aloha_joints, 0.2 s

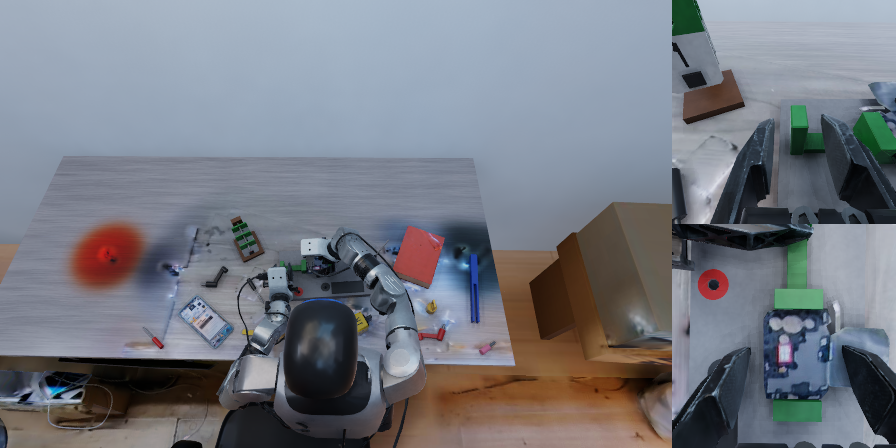R joints -76 -8 52 51 7 25 66, 338 53 45, -4 50 -87, 100 8 0, 66. L joints -1 29 -21 -21 -30 18 34, 328 155 49, 96 7 -27, 7 -100 -1, 32. Camera -99 -28 1049, 50 3 -87, 2 -100 -2
[-0.026, 0.507, -0.360, -0.373, -0.517, 0.316, 0.585, 0.39, -1.335, -0.144, 0.915, 0.885, 0.120, 0.445, 1.145, 0.80]

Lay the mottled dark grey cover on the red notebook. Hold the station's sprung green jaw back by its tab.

[-0.027, 0.507, -0.359, -0.371, -0.517, 0.314, 0.584, 0.39, -1.326, -0.145, 0.921, 0.879, 0.116, 0.450, 1.138, 0.80]
